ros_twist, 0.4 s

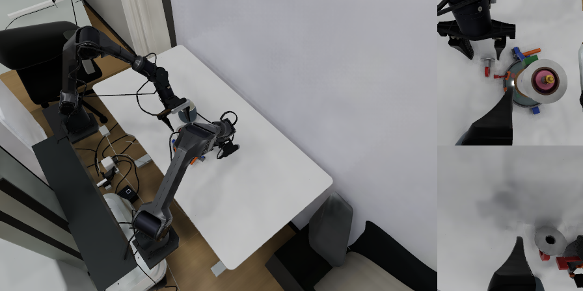R 422 -51 35, 1 38 -93, -100 2 0, 62. L 316 41 175, -1 -52 -85, -100 -1 1, 76. Camera -2 -611 1095, 34 43 -84, 78 -62 0

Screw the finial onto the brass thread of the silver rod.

right_twist: {linear: {x: 0.000, y: 0.008, z: -0.019}, angular: {x: 0.00, y: 0.00, z: 0.00}}
right_gripper: {position: 0.063}
left_twist: {linear: {x: 0.000, y: 0.000, z: 0.000}, angular: {x: 0.00, y: 0.00, z: 0.00}}
left_gripper: {position: 0.078}
